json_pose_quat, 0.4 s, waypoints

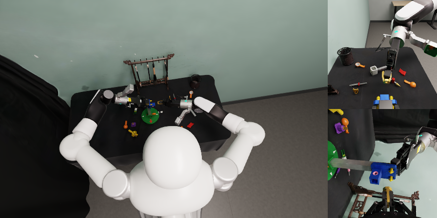R 504 6 235, 26 95 -19, 3 19 98, 4. L 511 109 245, 3 -87 -49, -100 -4 0, 36. Camera -40 21 1267, 43 -2 -90, -10 -99 -2
{"right": {"position": [0.504, 0.006, 0.235], "rotation": [0.094, 0.096, 0.764, 0.631], "gripper": 0.004}, "left": {"position": [0.511, 0.109, 0.245], "rotation": [0.351, 0.622, -0.599, 0.362], "gripper": 0.036}}

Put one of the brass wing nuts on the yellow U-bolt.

{"right": {"position": [0.498, 0.038, 0.234], "rotation": [0.080, 0.079, 0.704, 0.702], "gripper": 0.000}, "left": {"rotation": [0.351, 0.623, -0.598, 0.363], "gripper": 0.000}}
